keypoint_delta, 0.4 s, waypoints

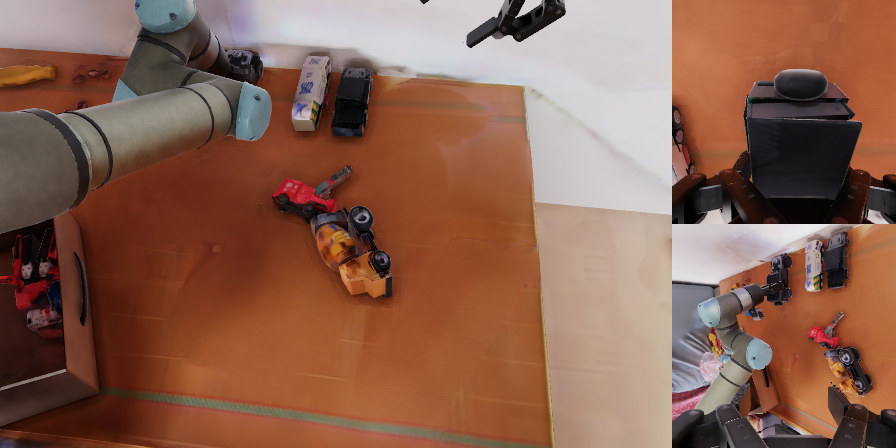R 102 431 531, -71 71 6, 70 71 -13, 75. L -251 790 795, 5 92 39, -99 -1 14, 77. Camera 856, -5 85 53, 100 5 0

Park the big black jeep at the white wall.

R500500500503503499496497500 L499507502541500494460499506
